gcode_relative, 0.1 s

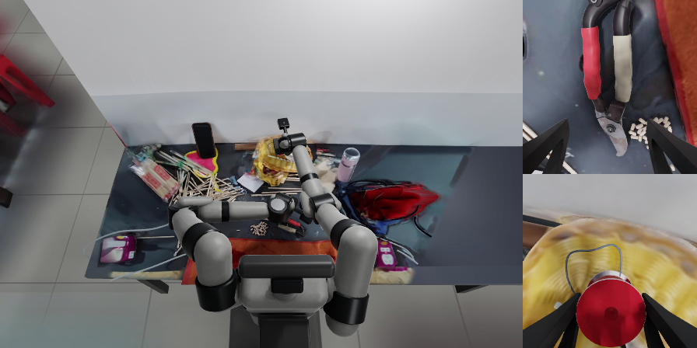R 647 -38 83, 52 19 -84, 23 -97 -8, 48. L 321 -31 78, 1 0 -100, -89 45 -1, 62. Camera -145 35 1221, 50 1 -87, -1 -100 -2

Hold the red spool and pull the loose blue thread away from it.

T1 G91 G1 X0.0 Y0.0 Z0.0 A0.0 B0.0 C0.0 S36.9
T2 G91 G1 X0.0 Y0.0 Z0.0 A0.0 B0.0 C0.0 S62.7
